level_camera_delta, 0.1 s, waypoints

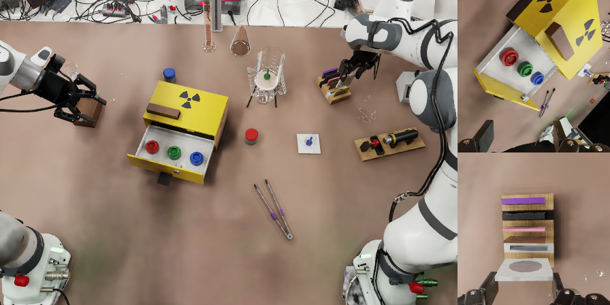R 462 1055 824, -10 99 -6, 93 11 34, 60. L -362 912 575, 75 64 -15, 61 -59 53, 65. Camera 1184, 2 90 44, 100 -2 0

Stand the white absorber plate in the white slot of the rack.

R492513505500498505460 L500500500500500500499
